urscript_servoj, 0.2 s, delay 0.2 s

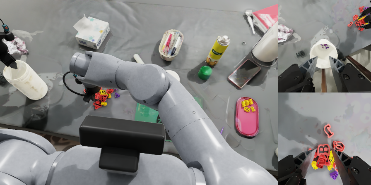R joints -13 -119 -40 -37 87 55 21, 366 217 19, 2 6 -100, 98 -20 1, 42. L joints -58 -38 98 -80 -71 36 -51, 361 504 217, 0 0 -100, -53 -85 0, 32. Camera 5 -28 864, 42 5 -90, 12 -99 0
servoj([-0.2262, -2.0815, -0.6970, -0.6455, 1.5142, 0.9587, 0.3636]) # right
rq_move(125) # right
servoj([-1.0196, -0.6563, 1.7080, -1.3912, -1.2440, 0.6263, -0.8988]) # left
rq_move(157) # left

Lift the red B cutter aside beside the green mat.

servoj([-0.2248, -2.0751, -0.6920, -0.6564, 1.5164, 0.9581, 0.3560]) # right
rq_move(151) # right
servoj([-1.0214, -0.6563, 1.7080, -1.3939, -1.2448, 0.6271, -0.8984]) # left
rq_move(159) # left
